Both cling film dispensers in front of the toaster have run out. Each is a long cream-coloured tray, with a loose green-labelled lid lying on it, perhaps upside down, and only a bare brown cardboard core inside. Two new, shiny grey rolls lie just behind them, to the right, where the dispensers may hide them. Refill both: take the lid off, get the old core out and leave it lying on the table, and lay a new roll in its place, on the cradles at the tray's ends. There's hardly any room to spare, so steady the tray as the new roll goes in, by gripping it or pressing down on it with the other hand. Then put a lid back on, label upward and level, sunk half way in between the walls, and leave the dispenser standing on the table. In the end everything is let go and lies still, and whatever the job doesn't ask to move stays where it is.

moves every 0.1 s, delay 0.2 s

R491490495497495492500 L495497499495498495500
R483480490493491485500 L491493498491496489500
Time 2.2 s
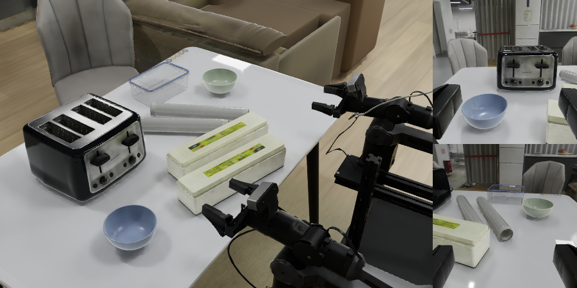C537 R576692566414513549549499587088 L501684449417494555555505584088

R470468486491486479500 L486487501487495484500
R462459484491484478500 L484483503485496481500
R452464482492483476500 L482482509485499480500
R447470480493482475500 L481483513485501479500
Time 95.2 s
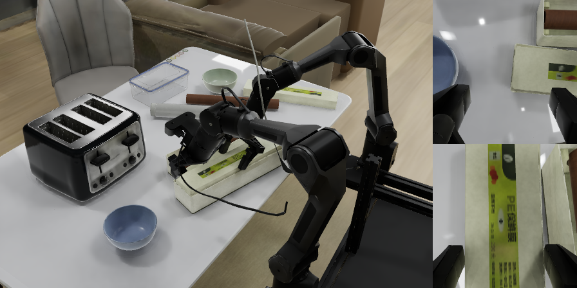C537 R511715519465591477440497580069 L484693484467588533573502568071

R503501497
R503501497500499499516
R503501497500499499516
R503500498500499499510
hold
R499498501
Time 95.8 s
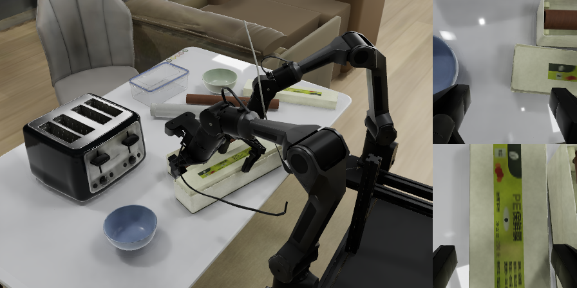C537 R512716518467591477440498580083 L484693484467588533573502568071

R498498501
R498483501
R499468500
R495463521500500500500
R490466541501499500500
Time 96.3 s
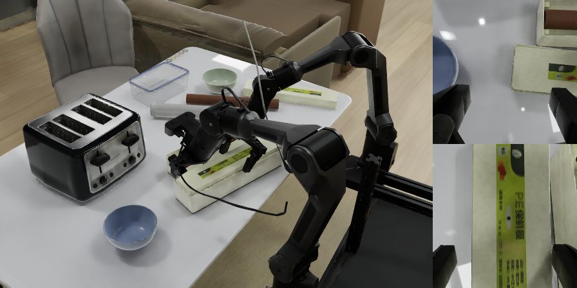C537 R513714518468592477439498579084 L484693484467588533573502568071

R488479562501498500460
R489489572500498500460
R493500572499497500462
R497507570498496499481
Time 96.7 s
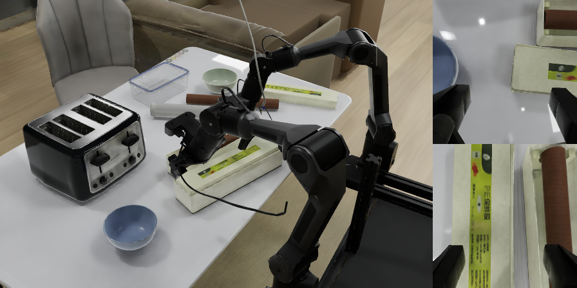C537 R511704531468592478438497578059 L484693484467588533573502568071

R499518551498497500493
R499526533497498500500
R498521515
R497513505
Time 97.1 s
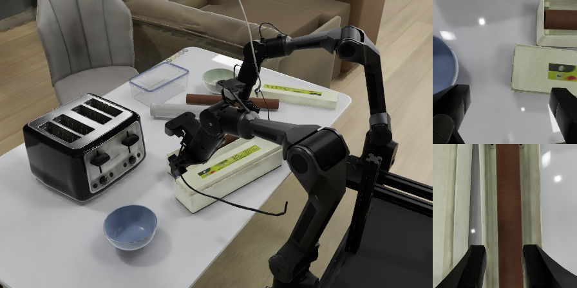C537 R511708554469592477436498577030 L484693484467588533573502568071

R497505502
R497502502
R497502502
R498502502
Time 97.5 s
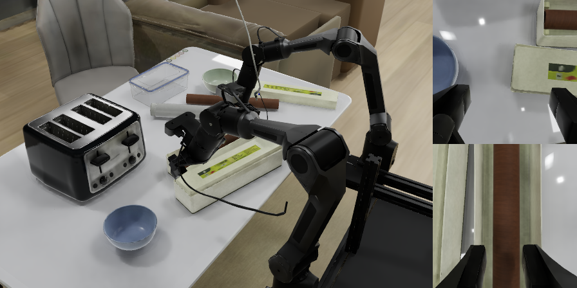C537 R510711554470592475434499575030 L484693484467588533573502568071

R498502501
R498501501
R498502501
R498502501
R498502501
R498502501
R498502501
R499501501
hold
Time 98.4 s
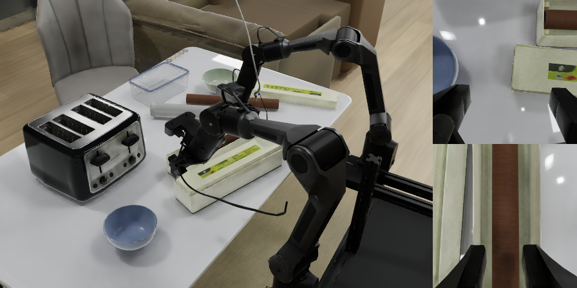C537 R510711554470592475435499576030 L484693484467588533573502568071

hold
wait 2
R499507501500500500507
R498515501500500500507
R499520501
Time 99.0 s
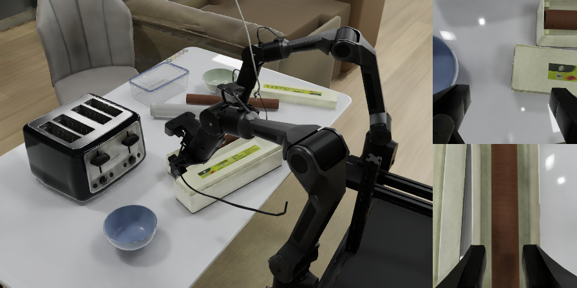C537 R510711554469592474435500576033 L484693484467588533573502568071

R500521501
R500519501
R500517500
R501515500
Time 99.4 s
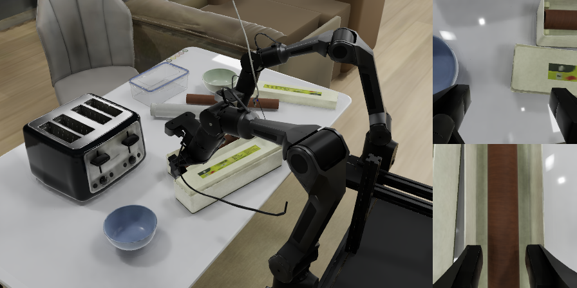C537 R510717555469592474435500576036 L484693484467588533573502568071

R501513500
R501510499
R501508499
R502505500
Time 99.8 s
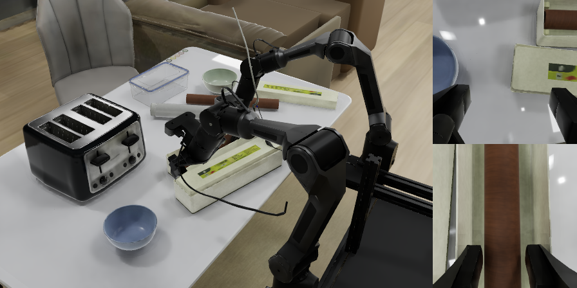C537 R509722555469591474435500576036 L484693484467588533573502568071

R502503499
R502501499
hold
R502501500
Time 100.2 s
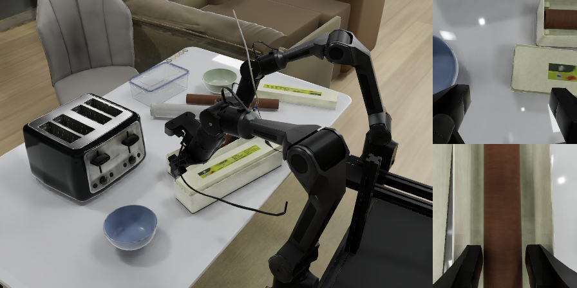C537 R509723555469591474435499576036 L484693484467588533573502568071

R502501499
R502501499
R502501500
hold
R502501499
R502501499
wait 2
R502501500500500499486
R501501500500500499486
R501500500500500499489
R501500500500500500490
R501500500500500500490
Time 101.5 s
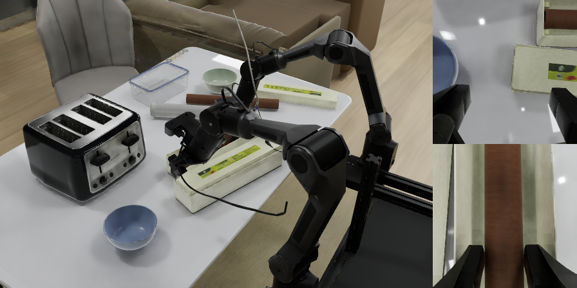C537 R510723555469591474435500576033 L484693484467588533573502568071

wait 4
R501490500
R501479499
R501470499
R501461500
R499454507501501500490
R497451515501502500490
R491459530501515500490
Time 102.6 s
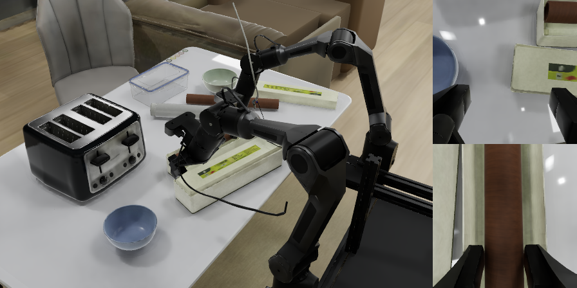C537 R509714555469591474436500576033 L484693484467588533573502568071

R487469540500526500490
R478479547500534501490
R471486550499536502490
R457495549499535503490
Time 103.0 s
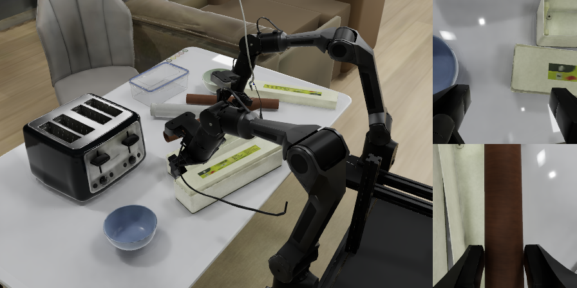C537 R504704566463591481454500589033 L484693484467588533573502568071

R445499547499533505490
R442510538500527505490
R446519529501522504490
R462530513502513501490
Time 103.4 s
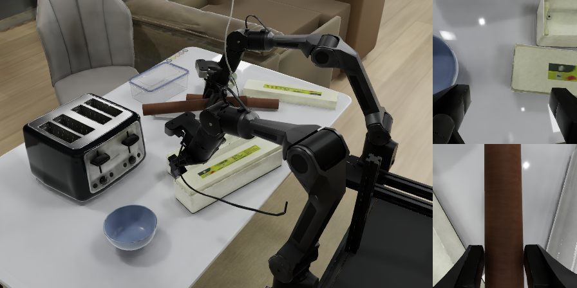C537 R490706579458590493486502599033 L484693484467588533573502568071

R476535501503507499490
R484529494503502499490
R485519495504501502490
R487509500505500505490
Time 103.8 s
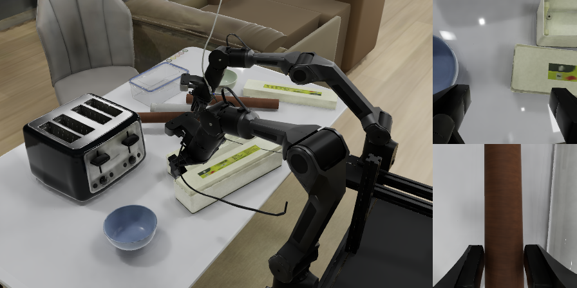C537 R481723583463593497502504600033 L484693484467588533573502568071

R490506503505500506490
R493501503504500504490
R494499503504500503490
R494499503504500503490
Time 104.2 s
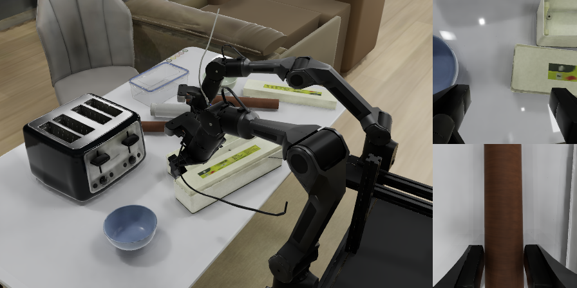C537 R479730582462592498503503600033 L484693484467588533573502568071

R494499503504500503490
R494499503504500503490
R494499503504500503490
R494499503504500503490
R494499502504500502490
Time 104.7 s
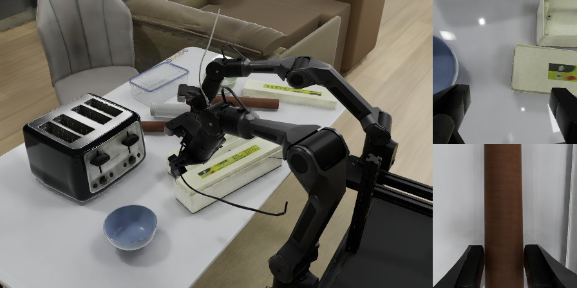C537 R479730582461592498503503600033 L484693484467588533573502568071

R495499502504500502490
R495499502504500502490
R494499502504499502490
R495499502503499502490
R495499502503500502490
R495499502504500502514
R495499503504500502513
R495499502504500502508
R494490502504499504500
R494489502504499504500
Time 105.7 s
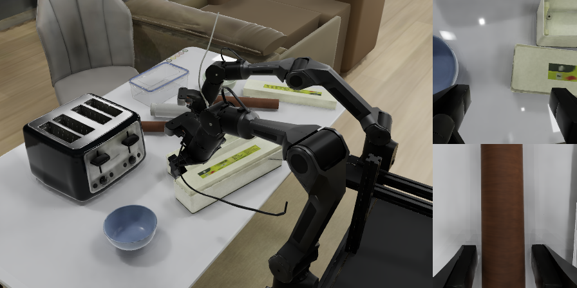C537 R479733582462593498503503600045 L484693484467588533573502568071

R494489502504499503500
R496473502504499503500 L498496514
R496457502504499503500 L496493527500501500500
R497434504504500508500 L496489540
